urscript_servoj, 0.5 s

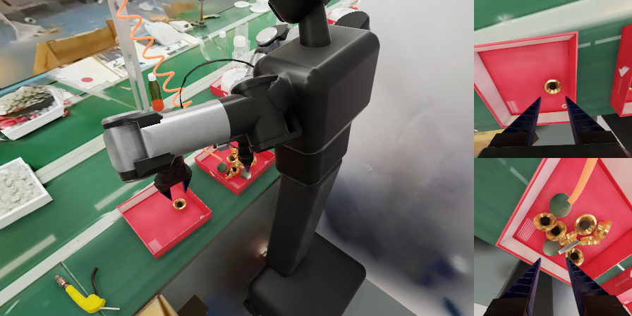R joints -82 -13 93 -104 -68 78 -15, 164 39 59, 0 -1 -100, 64 -77 1, 52. L joints -54 85 -79 -120 70 58 44, 246 314 75, 0 0 -100, -18 -98 0, 52. Camera -317 657 942, 44 -51 -73, -74 -67 2
servoj([-1.4329, -0.2242, 1.6190, -1.8205, -1.1824, 1.3556, -0.2702]) # right
rq_move(126) # right
servoj([-0.9453, 1.4824, -1.3873, -2.0963, 1.2241, 1.0150, 0.7622]) # left
rq_move(126) # left

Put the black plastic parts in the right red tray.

servoj([-1.5226, -0.2066, 1.6994, -1.8660, -1.1399, 1.3541, -0.6325]) # right
rq_move(99) # right
rq_move(125) # left
